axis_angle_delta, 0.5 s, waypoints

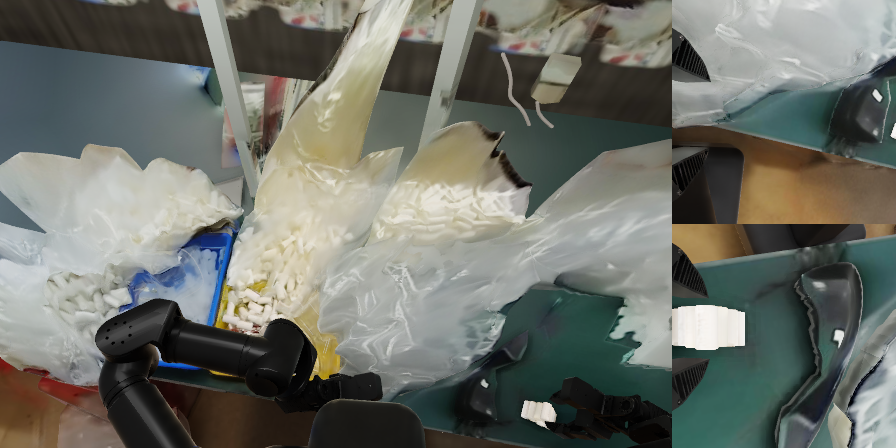R 203 -459 72, 15 34 -93, 92 -39 0, 50. L 205 -27 112, 6 -52 -85, -99 -10 -1, 55. Camera 22 35 1252, 49 1 -87, 2 -100 0

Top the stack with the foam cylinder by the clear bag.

right position: -0.2 -0.4 2.4; rotation: 0.73 -0.03 0.68 0.2; gripper: 5.0
left position: 0.0 0.0 0.0; rotation: -0.17 -0.72 0.68 0.1; gripper: 5.6
